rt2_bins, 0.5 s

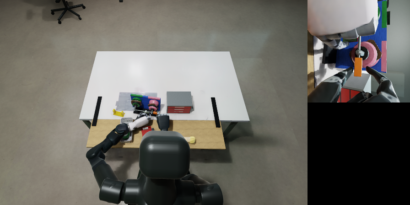R 539 37 125, 90 32 -31, 32 0 95, 25, tips 8 93 173, 9 138 188, -5 90 119, -23 94 124, -42 95 121. L 553 115 91, 99 -11 -10, -11 -99 -1, 39, tips -14 107 165, -14 169 173, 1 110 113, 22 112 112, 38 116 113. Camera -89 12 1257, 53 4 -85, 4 -100 -1

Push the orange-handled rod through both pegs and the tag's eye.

0 118 117 133 129 129 129 166 128 128 128 128 128 128 128 128 128 128 128 128 128 128 128 125 129 128 128 128 128 103 128 127 128 128 133 128 128 128 128 128 128 128 128 128 128
